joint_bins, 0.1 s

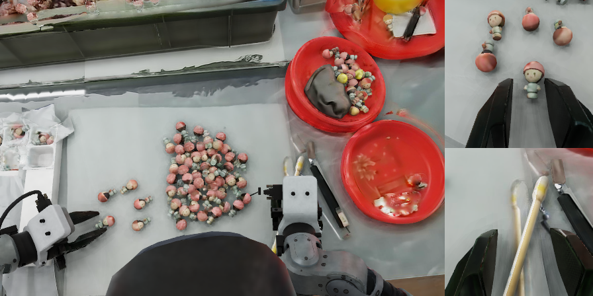R joints 1 -33 32 -47 58 35 -71, 200 -145 19, 73 -19 -66, -19 -98 7, 42. L joints 2 58 6 1 -23 -2 -71, 203 195 18, 25 -77 -59, -95 -32 1, 26. Camera 98 -4 675, 29 -5 -95, -17 -99 0

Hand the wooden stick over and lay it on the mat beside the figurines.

128 128 129 129 127 127 129 130 128 128 128 128 128 128 128 83
